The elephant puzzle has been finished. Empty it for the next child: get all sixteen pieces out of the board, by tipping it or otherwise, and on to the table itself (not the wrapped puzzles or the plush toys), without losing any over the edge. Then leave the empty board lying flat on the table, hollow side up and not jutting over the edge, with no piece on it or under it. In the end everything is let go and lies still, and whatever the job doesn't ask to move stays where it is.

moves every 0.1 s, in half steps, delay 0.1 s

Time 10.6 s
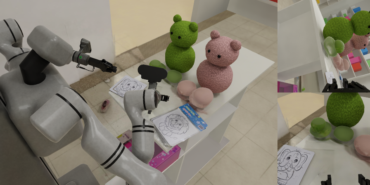C545 R520662406519568571597500474061e498628300 L470672461594518471508405469019e368650438

R528492429504490500500 L495520475476508494500
R528492429506492501500 L498520477475508496500e514494525
R524492436506492501500e458482451 L501518480477508497500e517492529
R517498459 L497512492486506497500
R512498468501498503500 L503506495488504496500
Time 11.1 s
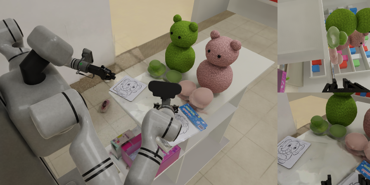C545 R526659391513564576598500483061e489621284 L468677456593508463503401487019e371650442

R510496467502494501500 L507506495487504498500
R513498466502496501500 L507506495489504499500
R509498473502496501500 L506502496492504498500
R507498479 L504502497493502496500
R506498483502498501500 L505500498495502497500
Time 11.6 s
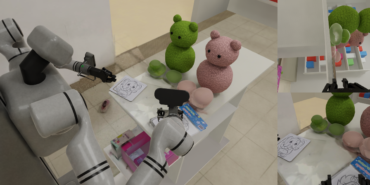C545 R529658385510562578599500488061e486620281 L470678454591503460501400495019e376649446

R504500484 L505502498494502499500
R506500485500498500500
R505500487 L503500499496502500500
R505498487503498499500 L503500499495502497500
R502498492
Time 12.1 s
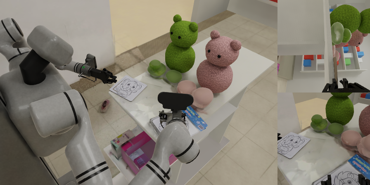C545 R530657381508562578600499490061e486620281 L470679453591500458500400499019e379648449

hold
L501496503
hold
hold
hold
